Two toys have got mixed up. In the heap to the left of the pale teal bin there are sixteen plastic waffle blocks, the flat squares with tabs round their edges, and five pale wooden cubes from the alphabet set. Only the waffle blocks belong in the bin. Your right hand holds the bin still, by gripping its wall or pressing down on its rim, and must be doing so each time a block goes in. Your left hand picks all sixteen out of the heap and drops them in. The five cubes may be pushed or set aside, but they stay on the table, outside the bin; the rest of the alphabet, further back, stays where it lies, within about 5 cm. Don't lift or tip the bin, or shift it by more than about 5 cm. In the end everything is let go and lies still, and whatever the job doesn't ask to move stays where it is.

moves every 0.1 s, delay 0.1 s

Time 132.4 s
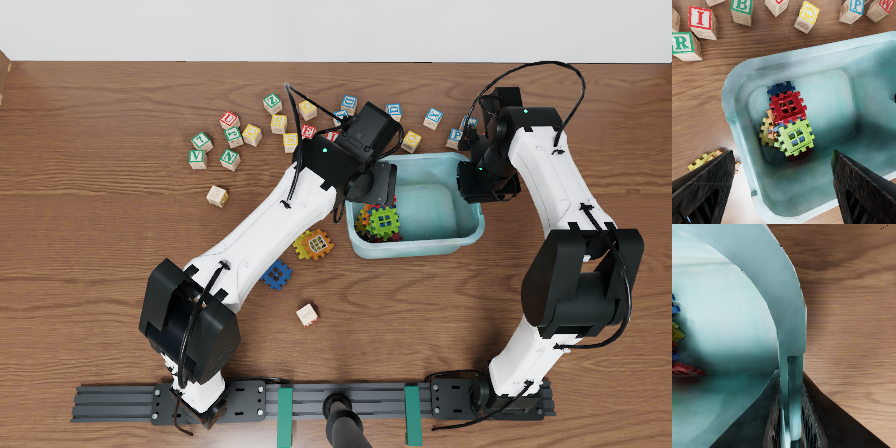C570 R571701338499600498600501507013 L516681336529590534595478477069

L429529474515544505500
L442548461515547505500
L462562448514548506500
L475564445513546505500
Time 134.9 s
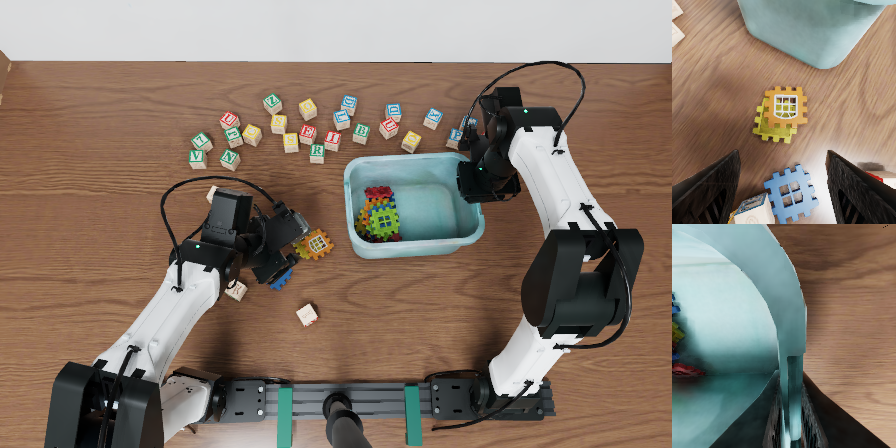C570 R571701338499600498600501507013 L484705315550581532557497418057

L485496499483455502500
L484494501483452502500
L484490506485450502500
L484485511487449502500
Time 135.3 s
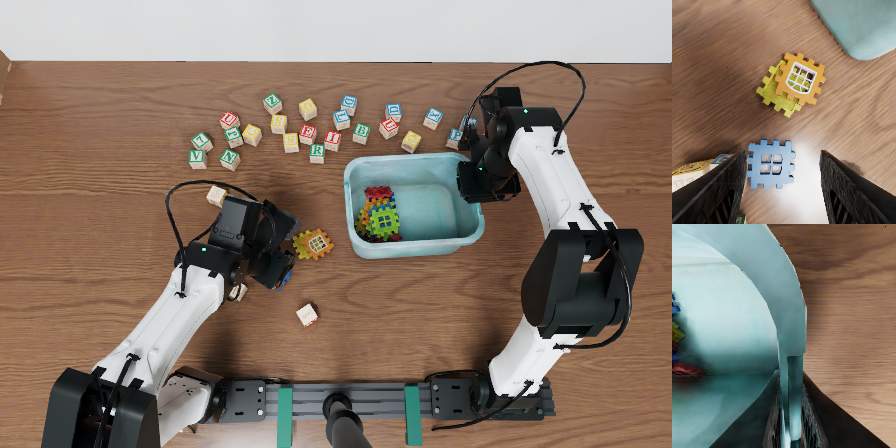C570 R571701338499600498600501507013 L480707311534590529584484449052

L484486511487448503500
L484490509487449503500
L485491508487449503500
L485491507487449503500
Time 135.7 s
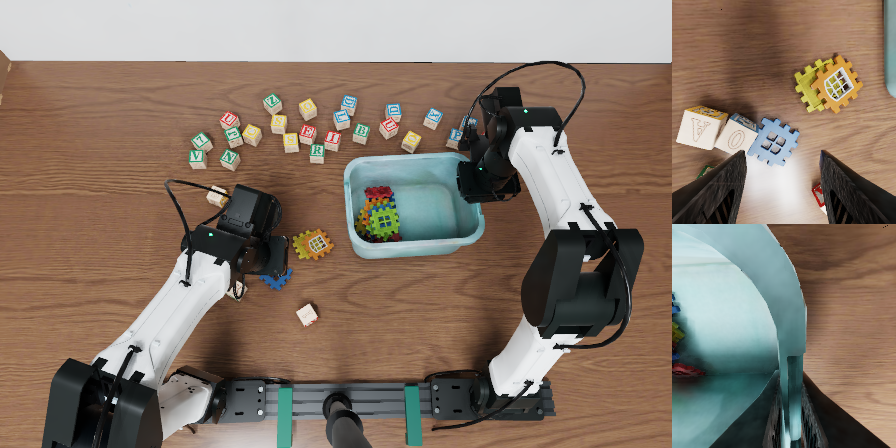C570 R571701338499600498600501507013 L475706310518596522598482497052

L486490508488449504500
L486490508488450504500
L486490508488450504500
L485491507490453504500
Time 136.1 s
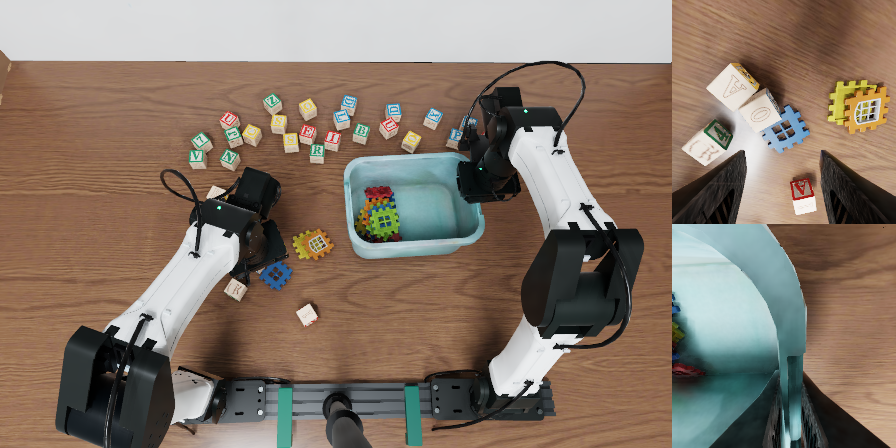C570 R571701338499600498600501507013 L471705309506600508589491544052

L483492507491456504500
L487492508496469504500
L493493509500482503500
L497493508502491503500
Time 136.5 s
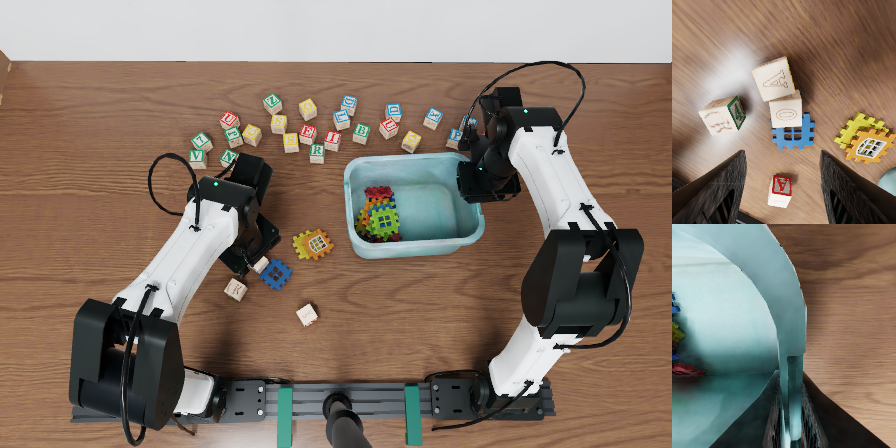C570 R571701338499600498600501507013 L467705309503600497567500575052

L497493506502495503500
L497494506502496503500
L497494506502497503500
L497495505502498503500
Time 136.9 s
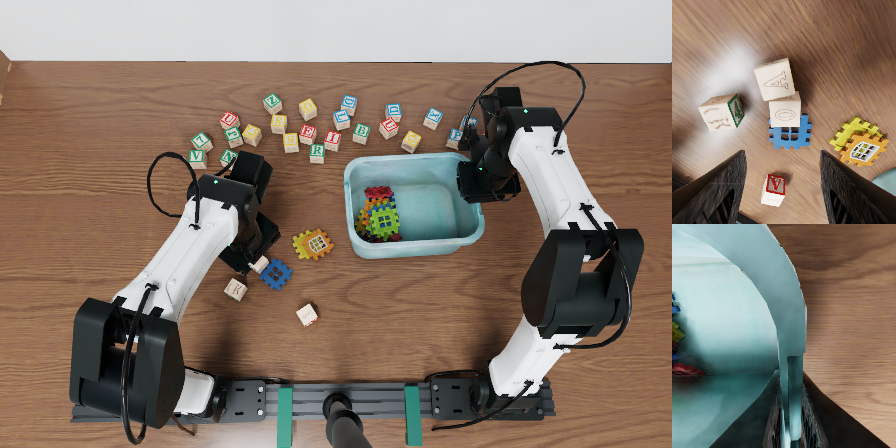C570 R571701338499600498600501507013 L467704310503600497563500578052

L497497503
L498499501
hold
hold
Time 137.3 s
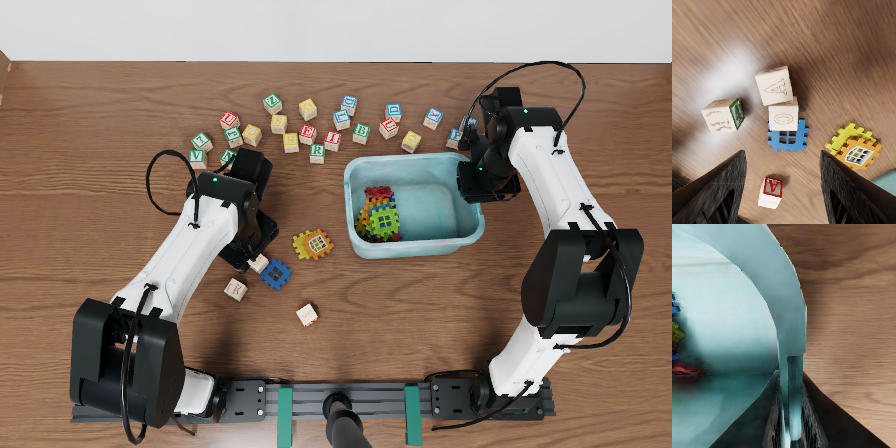C570 R571701338499600498600501507013 L466703311500600499561501579052

hold
hold
L511509494500501499517
L522519489500502499517
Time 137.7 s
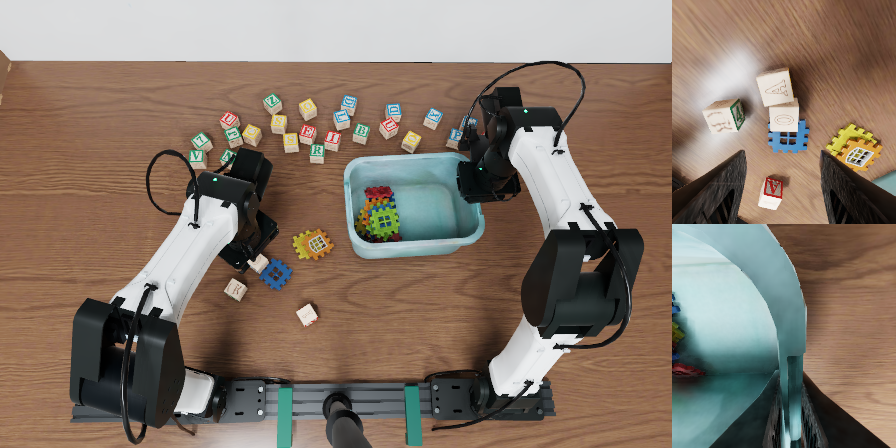C570 R571701338499600498600501507013 L466703311500600499561501579056

L526525484499503500508
L524527479497502500500
L514525484
L506522489
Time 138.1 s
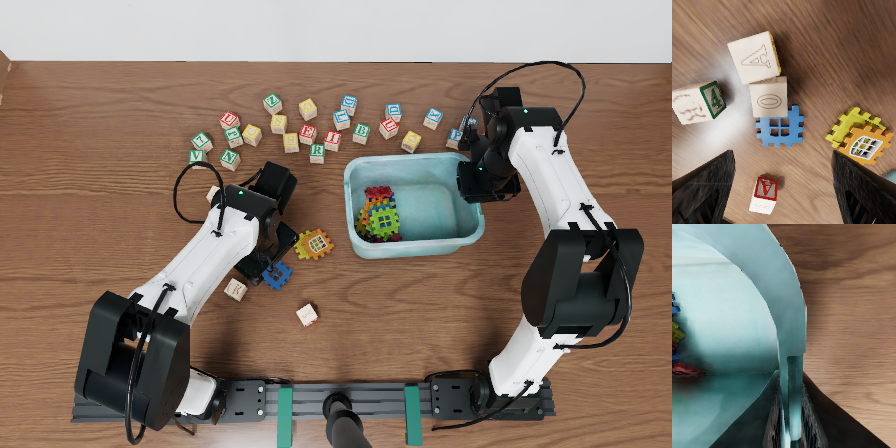C570 R571701338499600498600501507013 L474709308500600500564500577069

L501524492
L501526492
L500528491
L500527490
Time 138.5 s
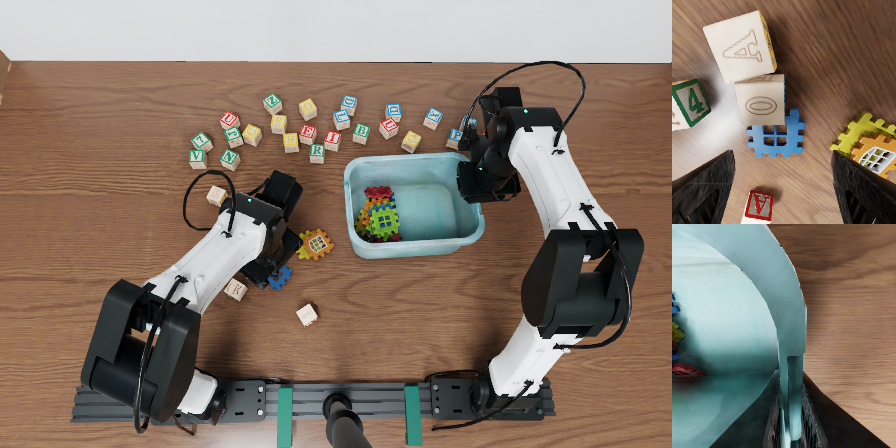C570 R571701338499600498600501507013 L475715308500600500563500577069

L500523490
L500520490
L500516491
L500514491
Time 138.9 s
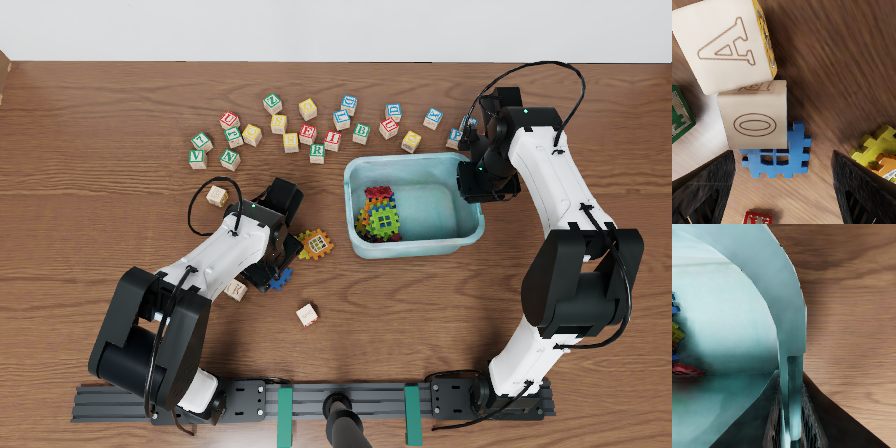C570 R571701338499600498600501507013 L475721308500600500563500578069

L500511491
L500509491
L500507491
L500507491
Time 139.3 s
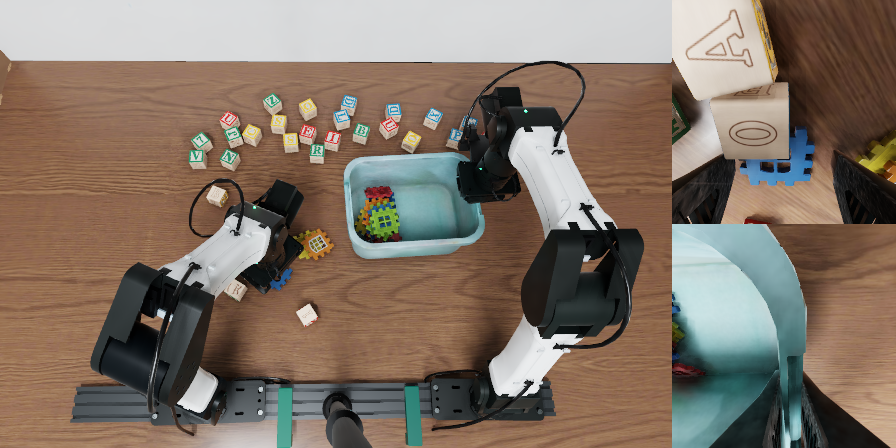C570 R571701338499600498600501507013 L475722308500600499563501578069

L500507491
L501505493
L502502497
L502501498
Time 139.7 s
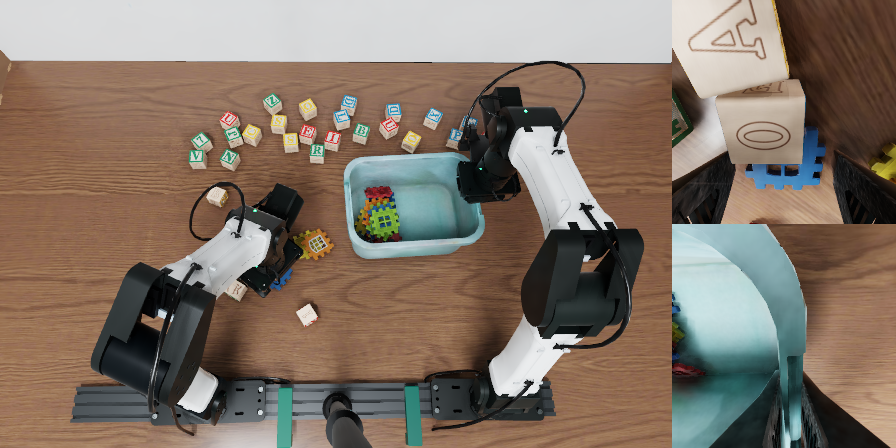C570 R571701338499600498600501507013 L474723306500600498563502577069

L502501498
L502501498
L502501498
L502501498
L502501498
L502501498
L501501498
L501501498
L501501498
L501502498499501500469
L502503498500501500469
L500502498499500500484
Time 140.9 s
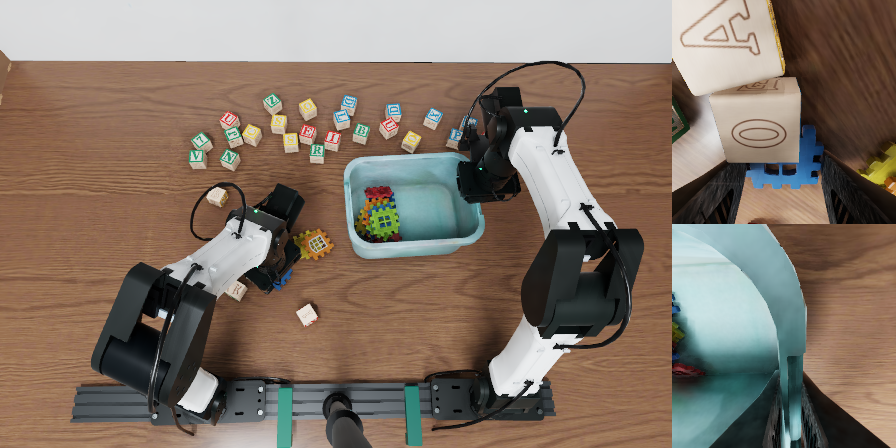C570 R571701338499600498600501507013 L475723306500600499564501577051

L499501498499500500489
L499485498499500500489
L499468498499500500489
L507445504502504499490
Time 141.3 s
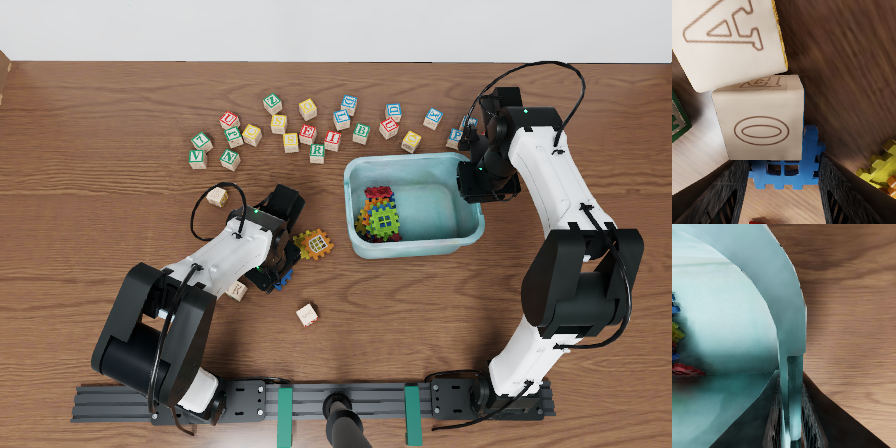C570 R571701338499600498600501507013 L474723304499600495564505577049

L519426520509507496490
L532421528516520493490
L538426529519532492490
L542432527519541493490
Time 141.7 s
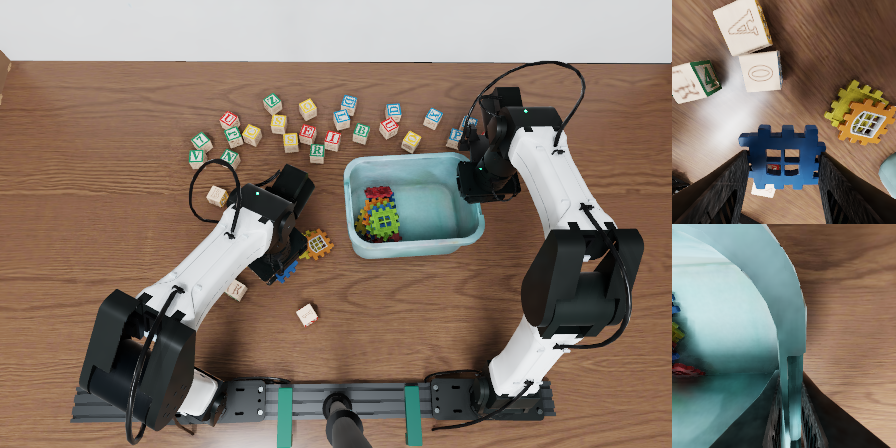C570 R571701338499600498600501507013 L480704307501600499572500569049

L544434526519544494490
L551444528519546494490
L557456530519547495490
L562479530515542497490
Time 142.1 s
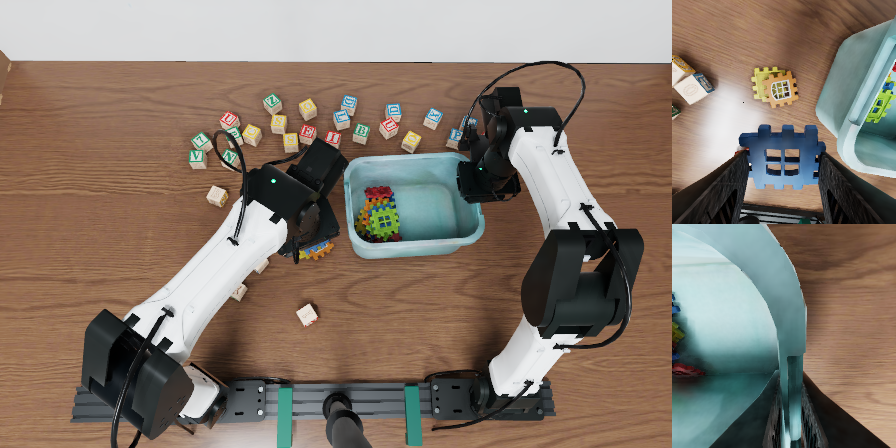C570 R571701338499600498600501507013 L496685315512598516594483531049

L566492531514537498490
L564502530509525498490
L560506528506514499490
L549506525504506499490
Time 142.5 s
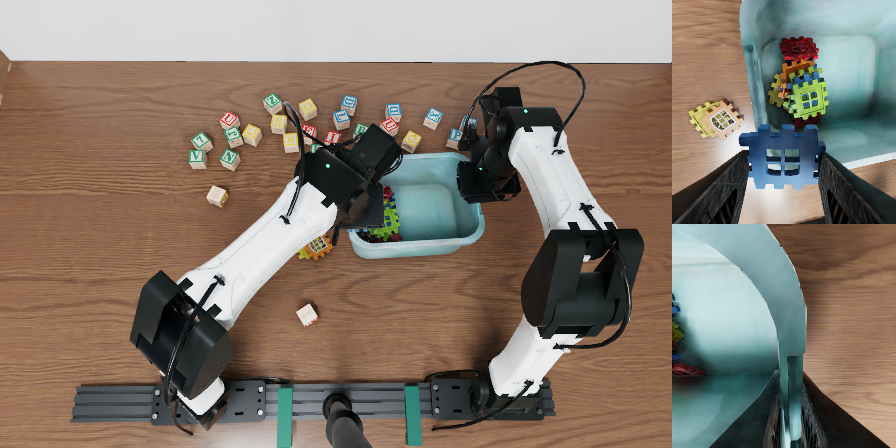C570 R571701338499600498600501507013 L517686324520596520598481495049

L539504522504502498490
L523496516504500497490
L511490512504499497490
L505486510504499497490
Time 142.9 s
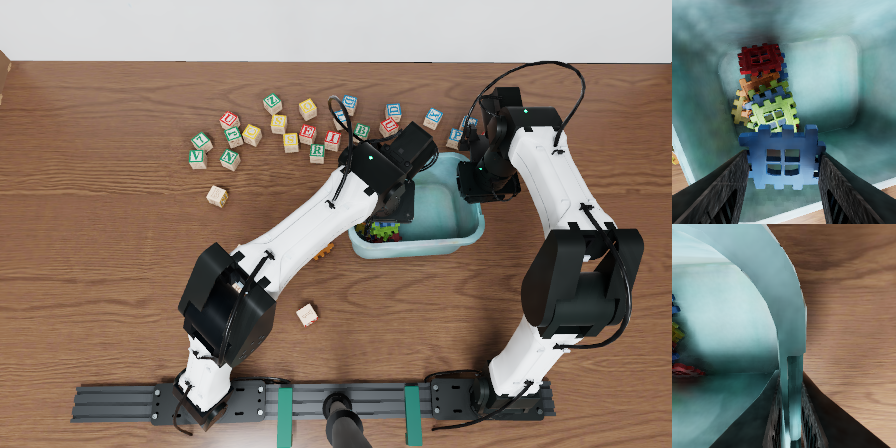C570 R571701338499600498600501507013 L529692328521596519598481490049

L504487509504499498490
L504488509504499498490
L503488509503499498490
L502491507503499499490
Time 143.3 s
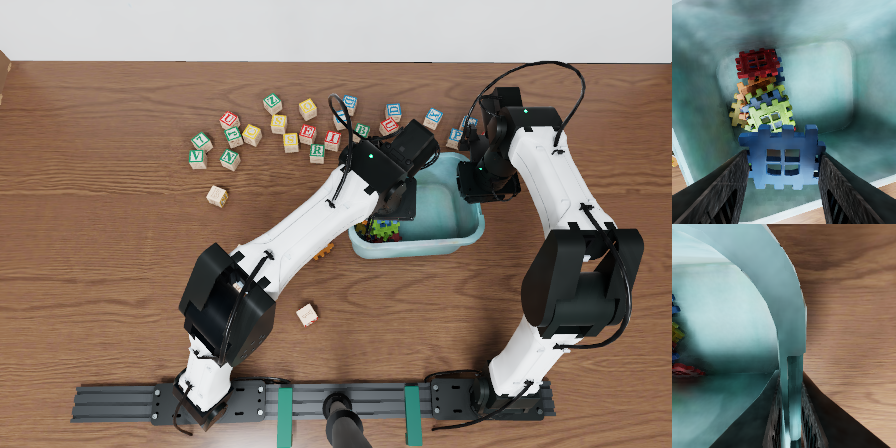C570 R571701338499600498600501507013 L530690329522595521597480490049

L500496504
L498500502
L498501501
hold
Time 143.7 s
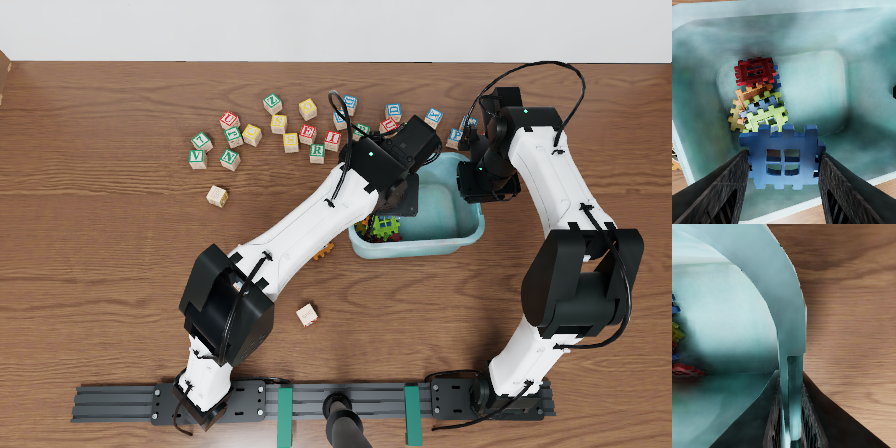C570 R571701338499600498600501507013 L530688331523595523597479490049

hold
L490497496499500500521
L481493492499500500521
L463488483505510500514
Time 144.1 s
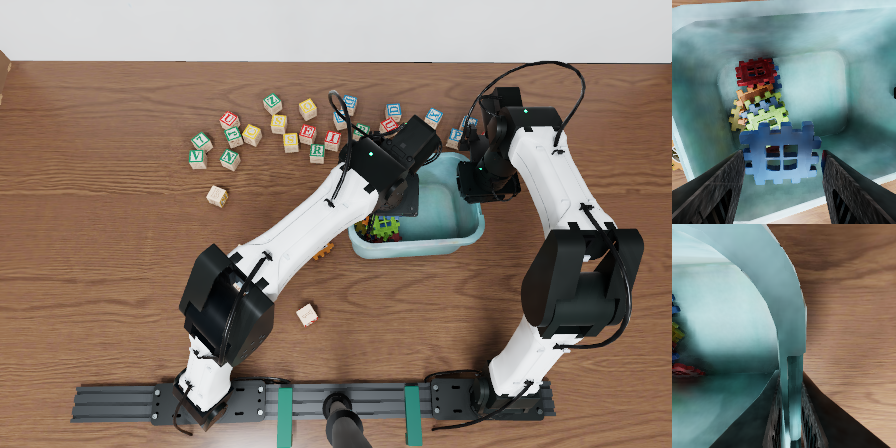C570 R571701338499600498600501507013 L530689330522595523597480490062

L446479476511520499500
L433474472517532497500
L429477469521540497500
L431503468521546499500
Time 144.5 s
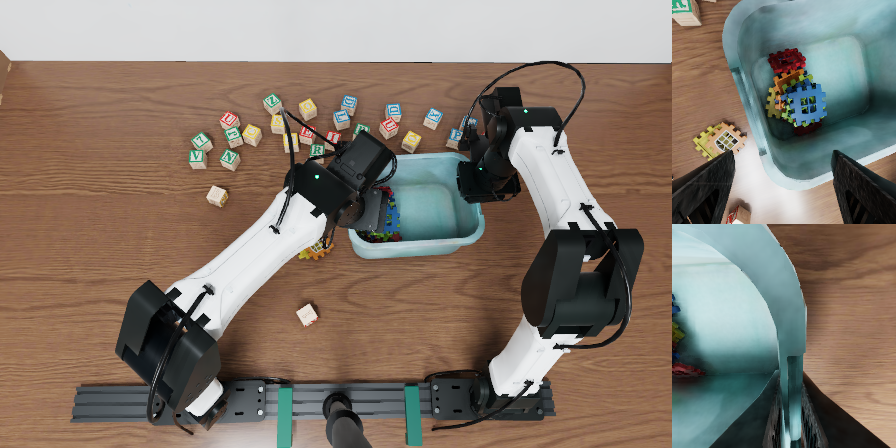C570 R571701338499600498600501507013 L512684324527592530595481474069

L437525470522549501500
L451546475520550502500
L464555479519550502500
L479548482515541500500
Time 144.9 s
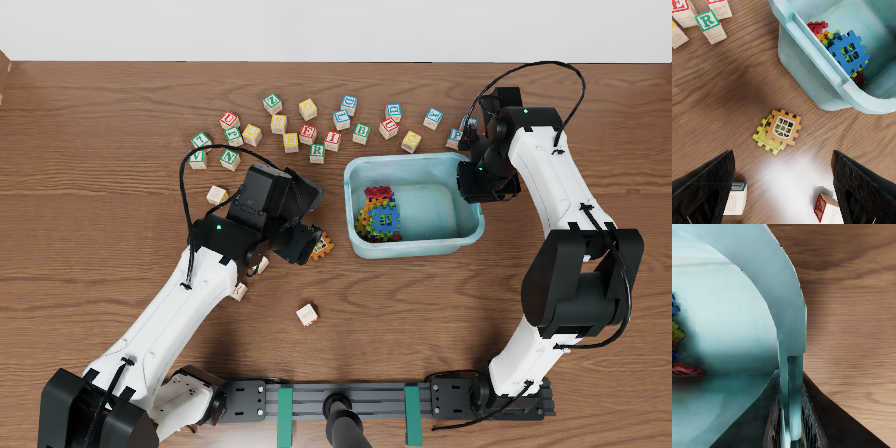C570 R571701338499600498600501507013 L489693319539585537578491438069

L487538482511533499500
L498519486507523498500
L503509489504515497500
L505503491502510497500
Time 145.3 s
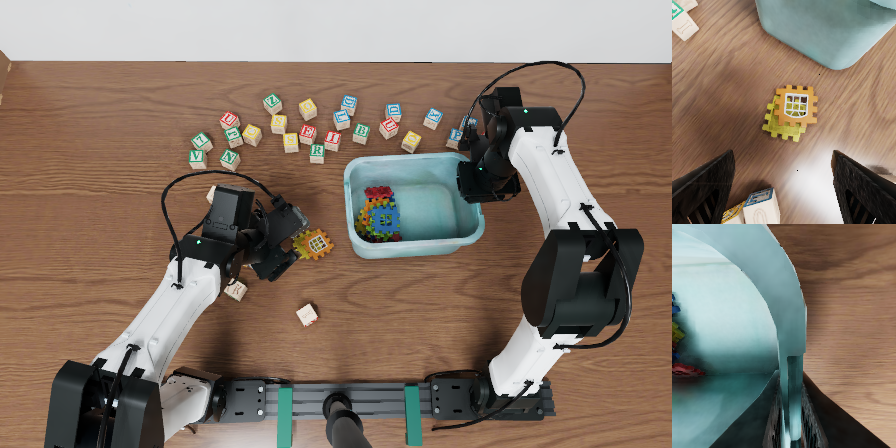C570 R571701338499600498600501507013 L483704317547582533558500419069

L504503491501506497500
L503504491500504497500
L502504492499503497500
L502501494499503497500
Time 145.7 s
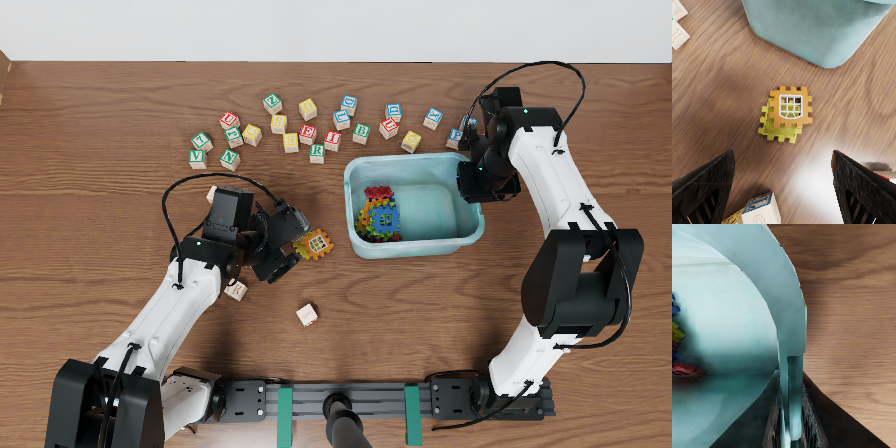C570 R571701338499600498600501507013 L484705316549581532554500416069

L502499497
L501499498
hold
hold
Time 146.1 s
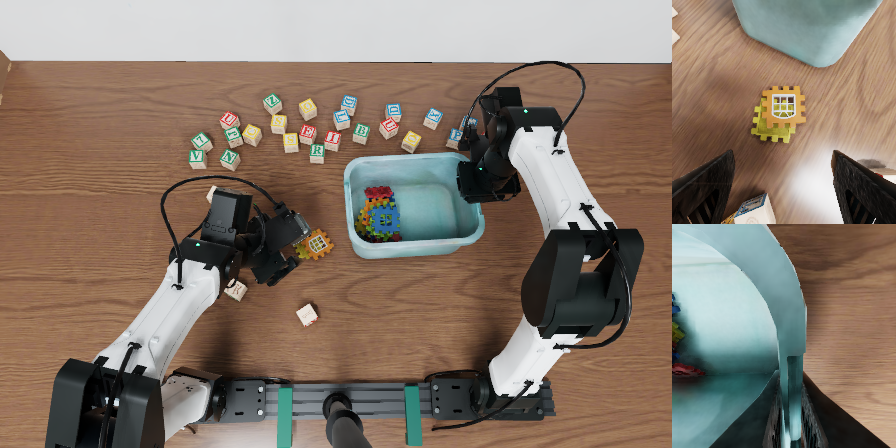C570 R571701338499600498600501507013 L485705315552580530552498415069

hold
hold
L512510506
L524522512
L528534512498498501500
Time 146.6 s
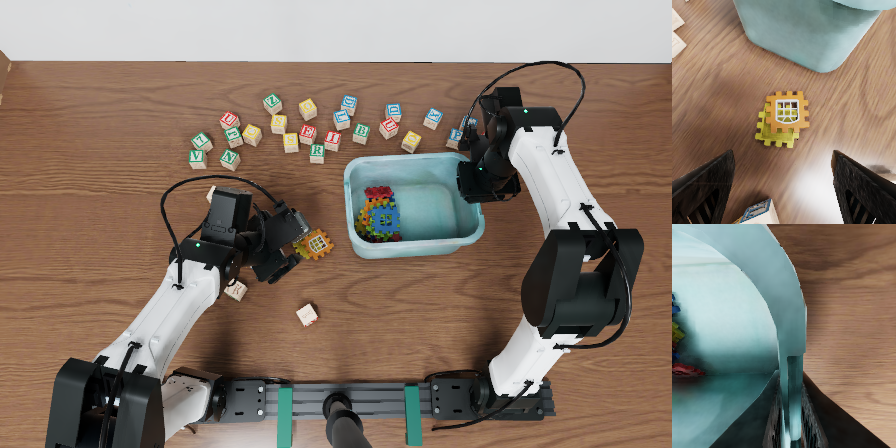C570 R571701338499600498600501507013 L487704317553578533551501414069

L523542507494497503500
L515536505494496503500
L511530505495496503500
L508522504497496503500
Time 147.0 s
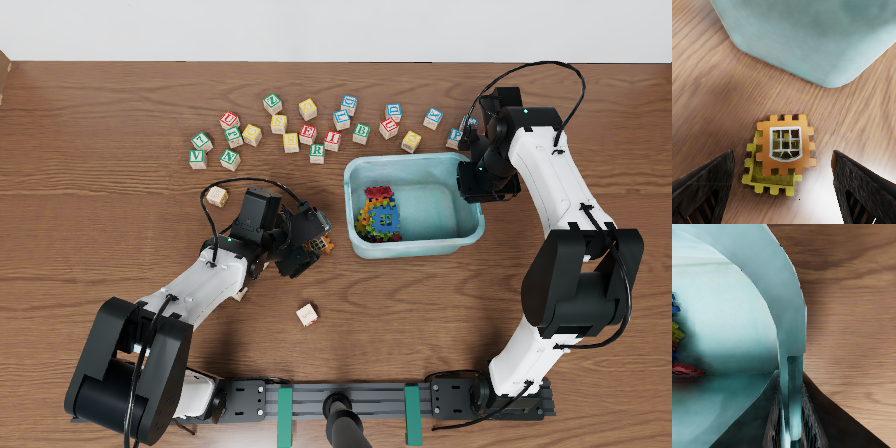C570 R571701338499600498600501507013 L494714321554578532551501414069

L507519502497497503500
L505514501497498502500
L503512500497498502500
L503509501498498502500
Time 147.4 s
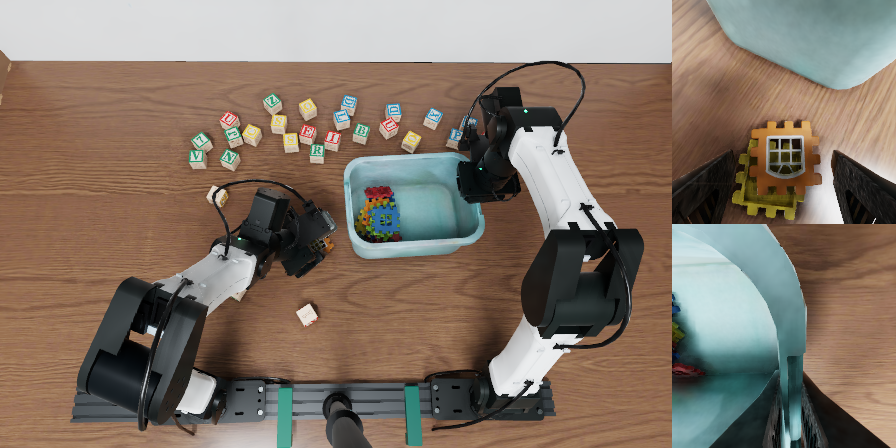C570 R571701338499600498600501507013 L496718322553579532552500414069

L503507501
L502506500
L502506500
L502506500
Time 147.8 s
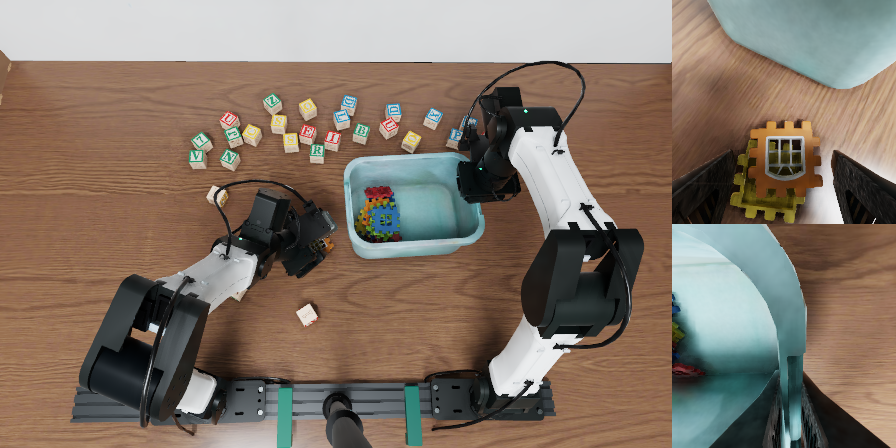C570 R571701338499600498600501507013 L496719322552579531552499415069

L502505501
L501502501
L501500502
L501498502
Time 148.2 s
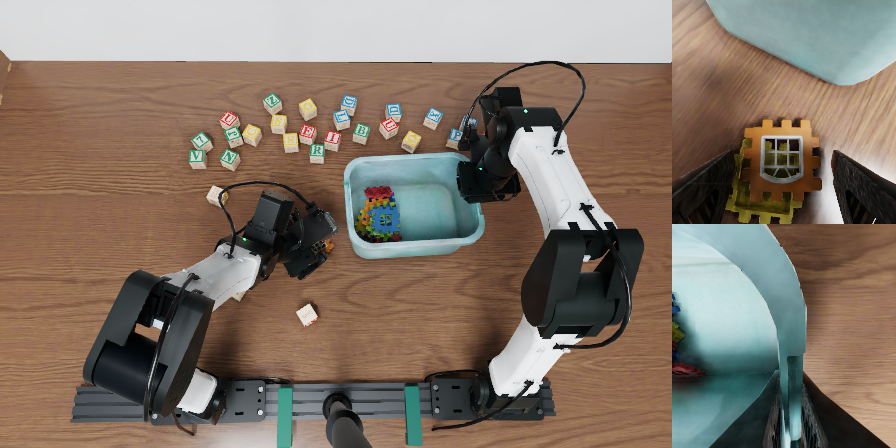C570 R571701338499600498600501507013 L497721321551581531553499415069

L501498502
L501498502
L501498502
L501498502
L501498502
L501498502
L501499501
hold
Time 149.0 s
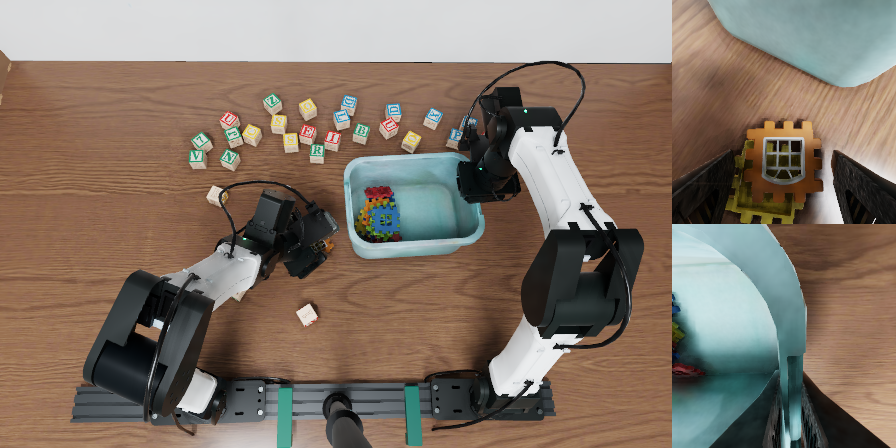C570 R571701338499600498600501507013 L497720322550580531553499416069

hold
L501500500500501500468
L502501500500501500468
L501500500500500500484
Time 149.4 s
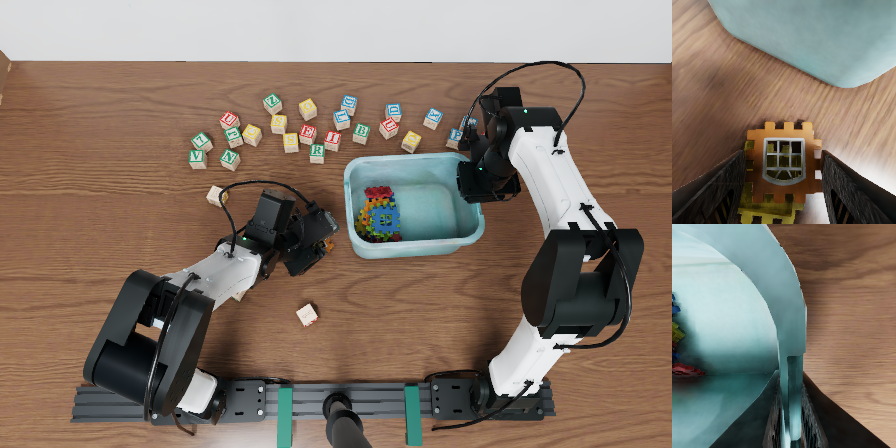C570 R571701338499600498600501507013 L497721322550580531553499415051

L501500499500500500489
L497484498500500500489
L494468498500500500489
L493443500
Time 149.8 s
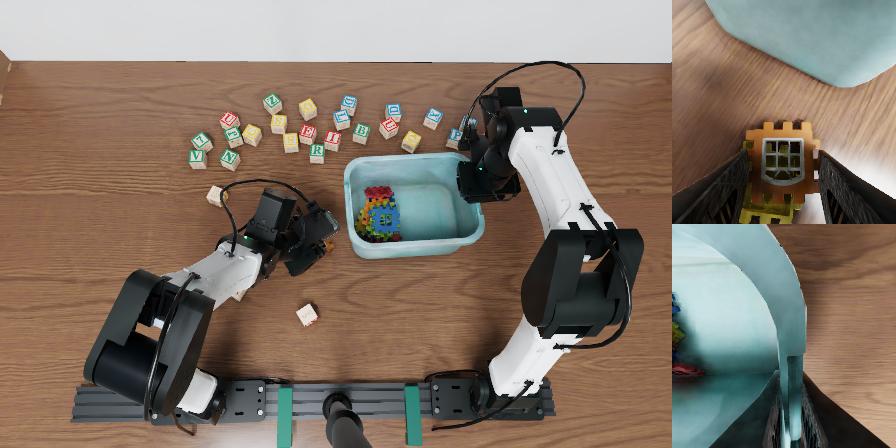C570 R571701338499600498600501507013 L496720321550582529553497415049

L495423505505500498490
L498415509505496497490
L500416508502493498490
L517432510494480501490
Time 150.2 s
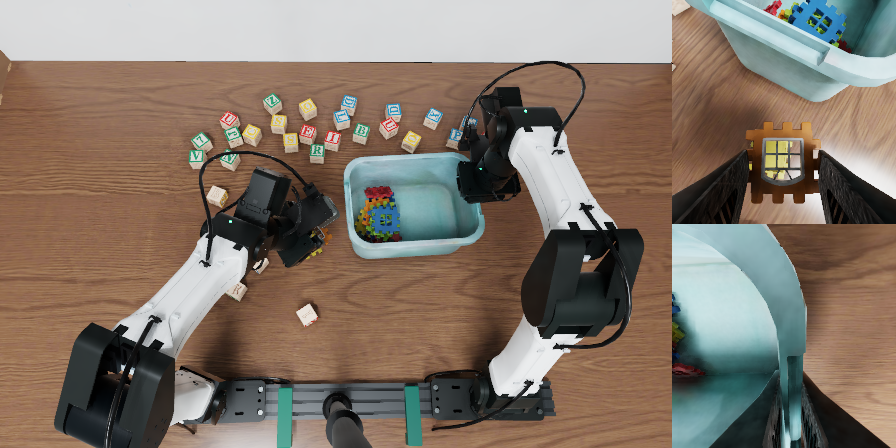C570 R571701338499600498600501507013 L496698320549583528554497416049

L532446514487469503490
L549473517482460504490
L553499520478453506490
L550517519478453507490
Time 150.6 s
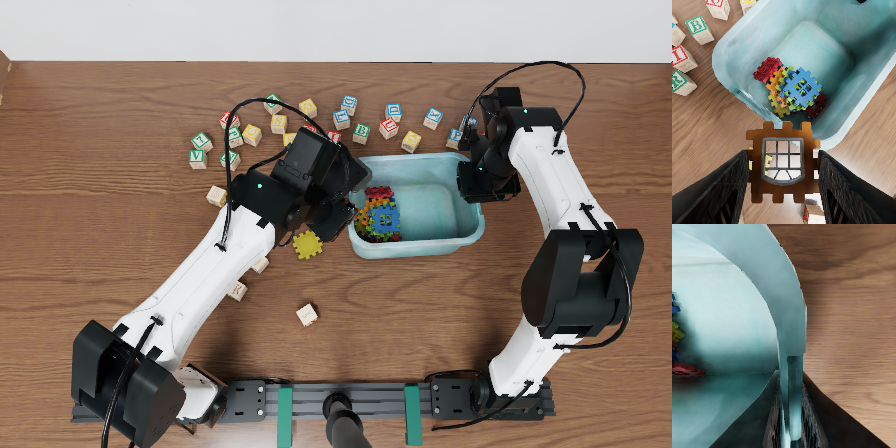C570 R571701338499600498600501507013 L511680324540588527571489430049

L547521520481454506490
L535517518490466504490
L527514515497477502490
L511507508499487502490
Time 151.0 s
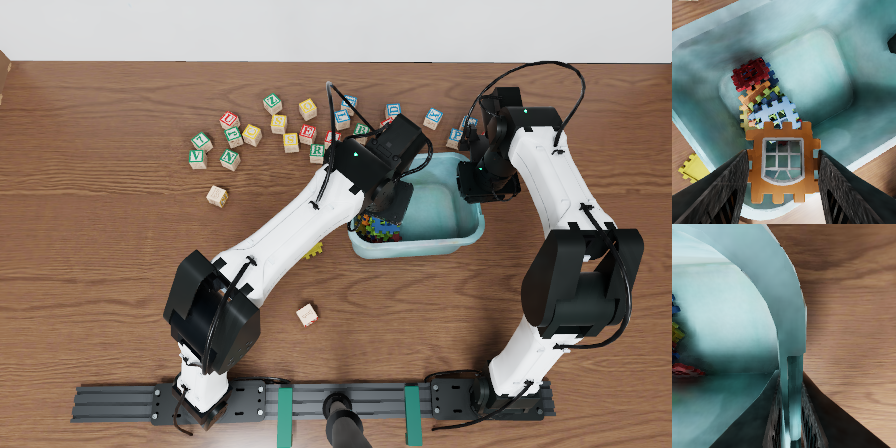C570 R571701338499600498600501507013 L529687329526594521591483462049

L501503505500492502490
L495501503500494502490
L494501502500496502490
L495501502500497502490
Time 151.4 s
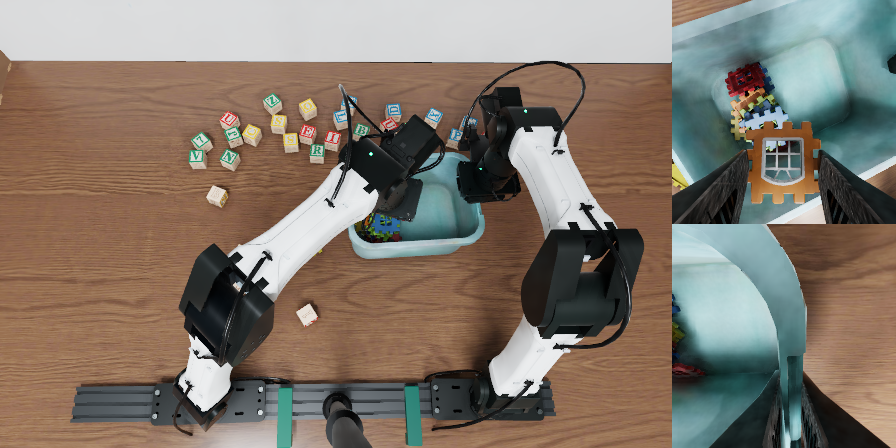C570 R571701338499600498600501507013 L531688330525594522593483468049

L495501502500498502490
L495501501
L496501501
L497501501
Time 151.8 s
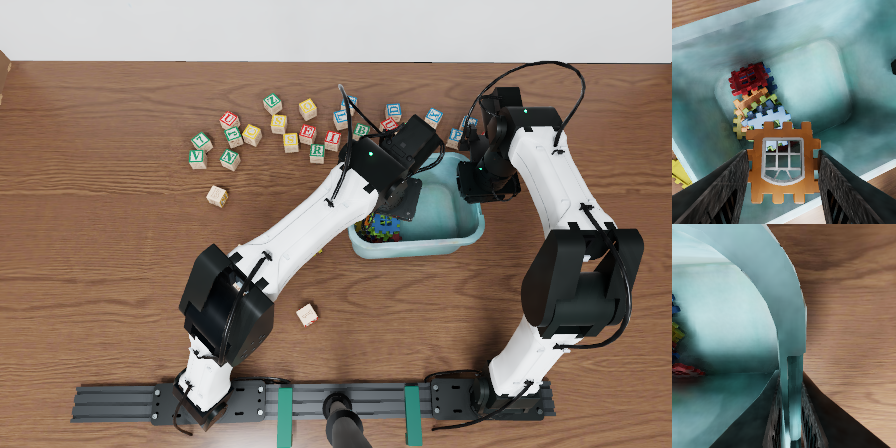C570 R571701338499600498600501507013 L531688331524595522594484470049

L498501501
hold
hold
L491497498500500500521
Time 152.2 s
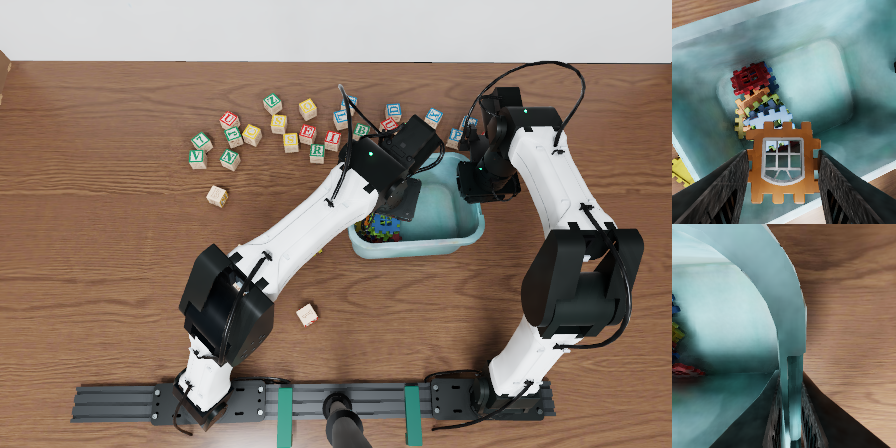C570 R571701338499600498600501507013 L530688331523595523594484470049

L482494495500500500521
L463489492491491502514
L447482491483483503500
L443477500478474500500
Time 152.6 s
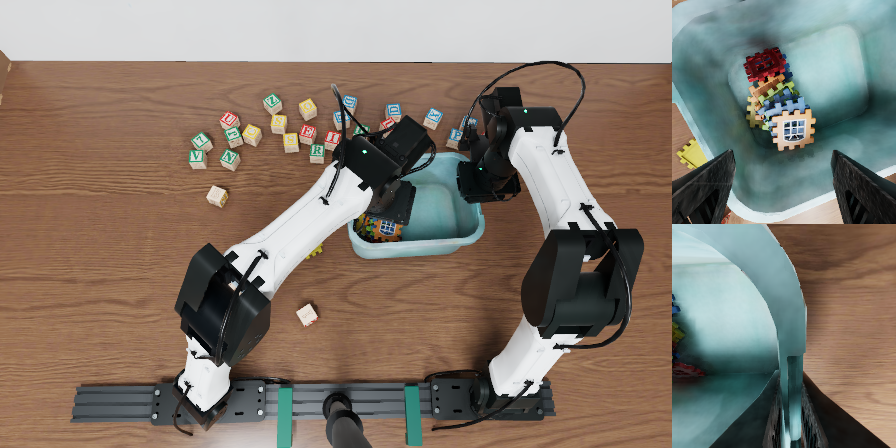C570 R571701338499600498600501507013 L522689328515598515596489476069

L449477510477469497500
L452491516477468496500
L454507518476467495500
L455518516480469493500
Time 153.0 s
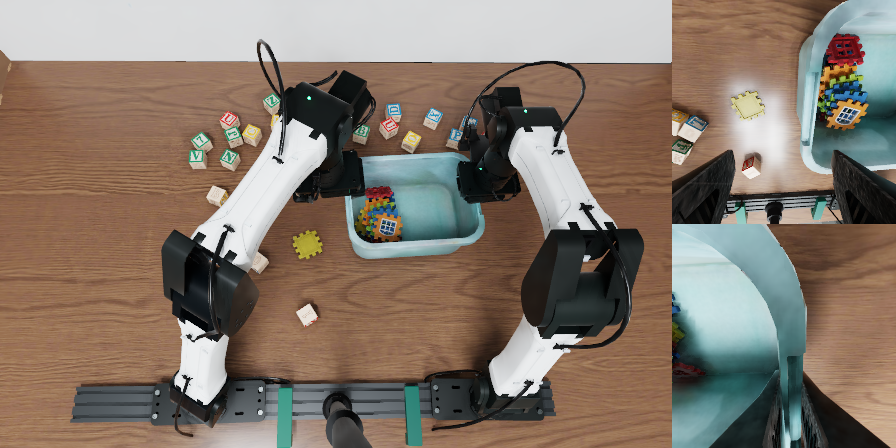C570 R571701338499600498600501507013 L501683331510599495599491512069

L456521515485471491500
L471535501484481496500
L486551488479490502500
L502554482481496503500
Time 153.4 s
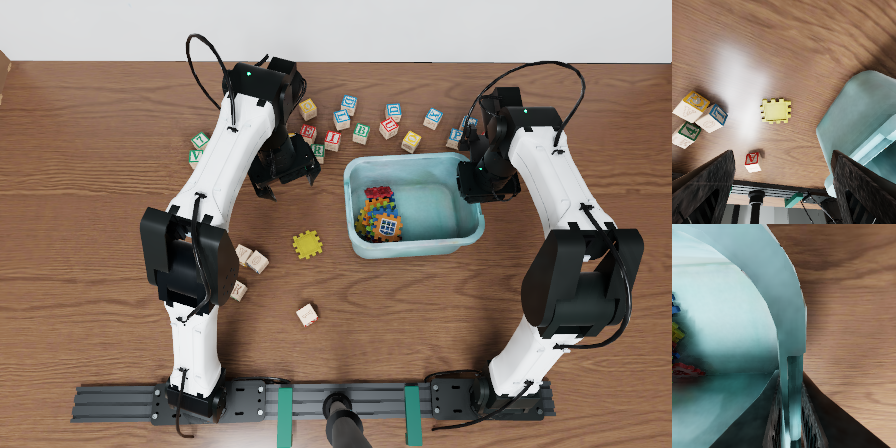C570 R571701338499600498600501507013 L485691336516597482591493541069

L508549481486499502500
L509527486493499500500
L508511490496500498500
L506505493497499498500
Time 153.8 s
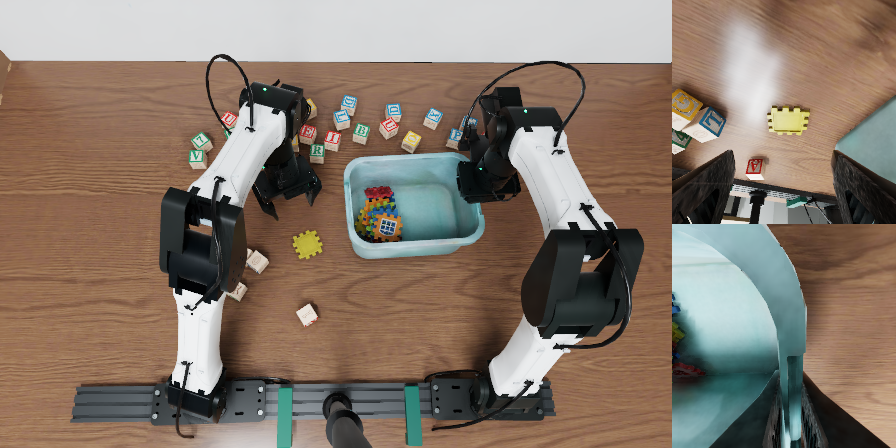C570 R571701338499600498600501507013 L485704332513594469590502543069

L505505494497500498500
L505505494498500498500
L505505495498500498500
L504504494
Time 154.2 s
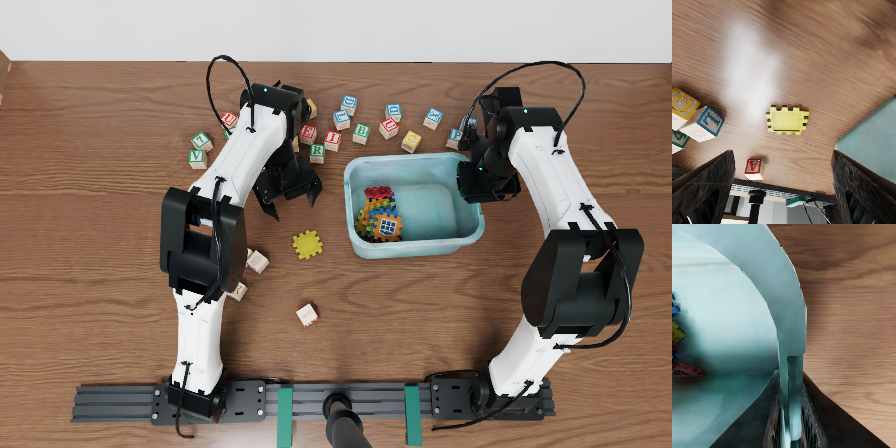C570 R571701338499600498600501507013 L485704332513594469590502544069

L504501496
L502501498
hold
hold
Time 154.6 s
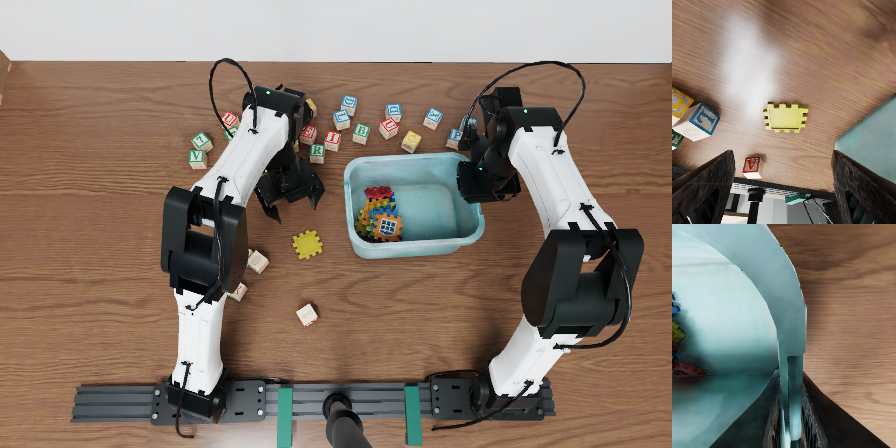C570 R571701338499600498600501507013 L486705331514593467590501544069

hold
L504514496
L507529492
L508534487
L507530486
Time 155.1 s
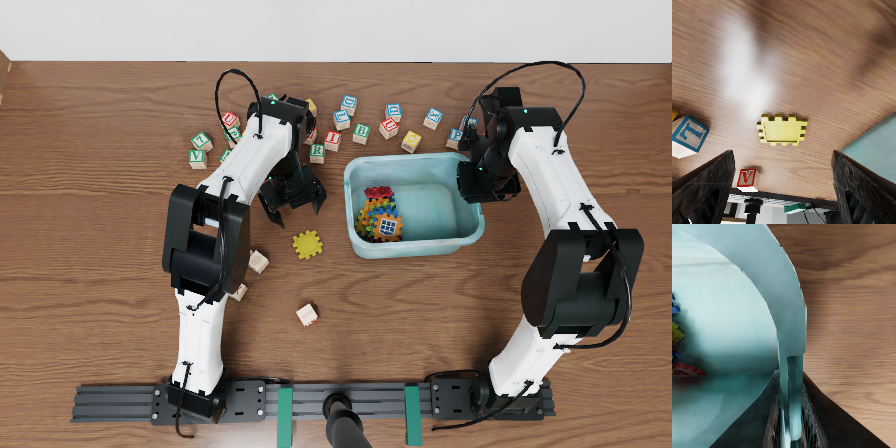C570 R571701338499600498600501507013 L488712330514594468590501543069

L504522489
L503516492
L502509495
L502506496
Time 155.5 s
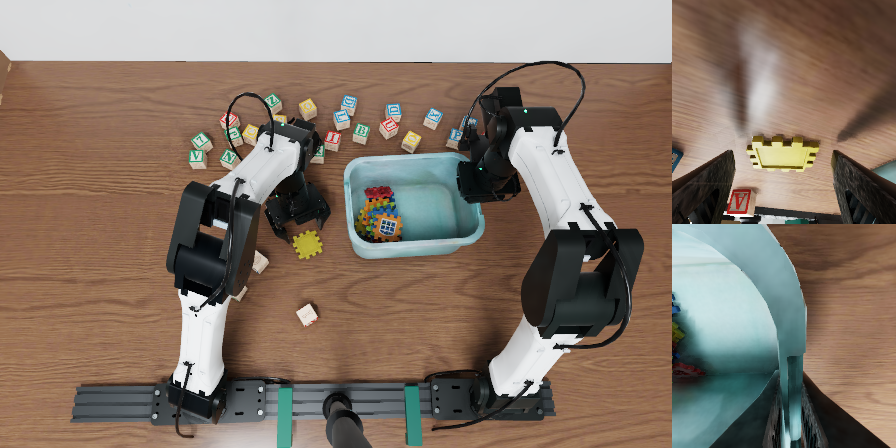C570 R571701338499600498600501507013 L489721326514593467590502543069

L502503498
L501501499
hold
hold
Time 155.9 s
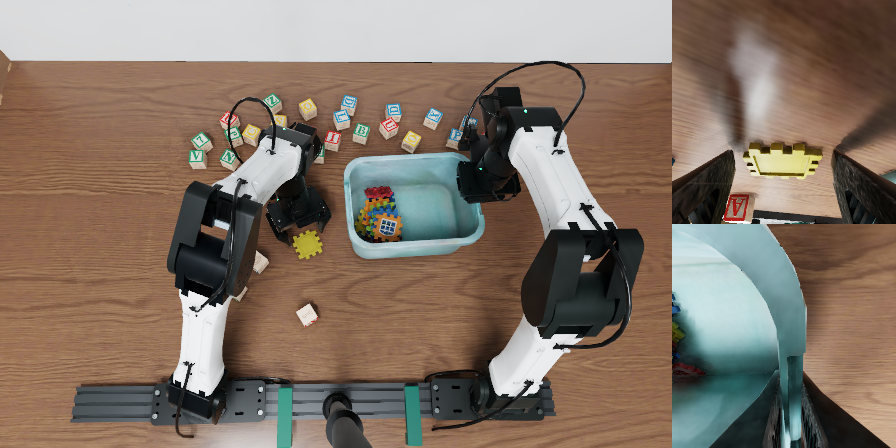C570 R571701338499600498600501507013 L489723325514593467590502544069

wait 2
L500501499501500500468
L500502498500500500468
L497501497500500501484
L497500499500500502489
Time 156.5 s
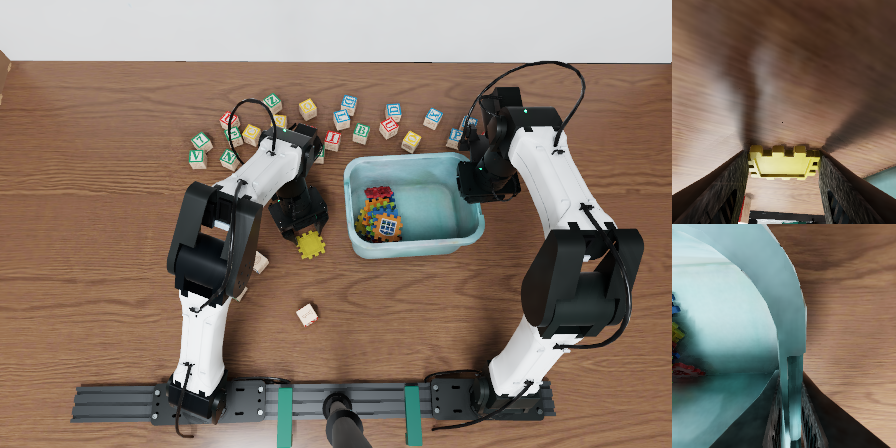C570 R571701338499600498600501507013 L491723325516593467590500544050

L497483499500501502489
L498467500500501501489
L500442503
L505422513506500499490
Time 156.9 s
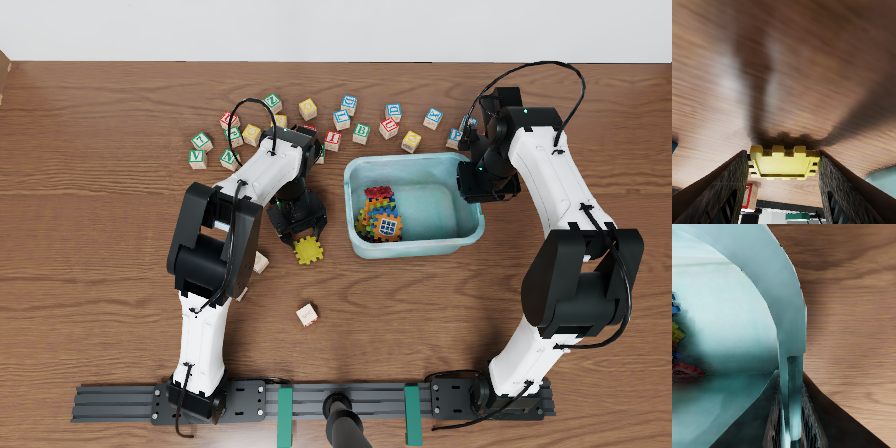C570 R571701338499600498600501507013 L489720321514591461590505544050

L509410518514502496490
L512409518520505494490
L526421515527512494490
L539432513533519495490
